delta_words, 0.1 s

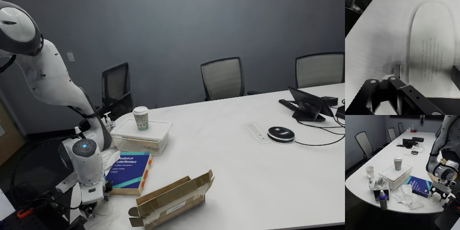R -376 638 469, -21 97 9, 42 0 91, 73. Camera 644, -5 46 89, 99 11 0

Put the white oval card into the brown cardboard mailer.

R left 4 down 3 near 5 tipaway 0 close 6
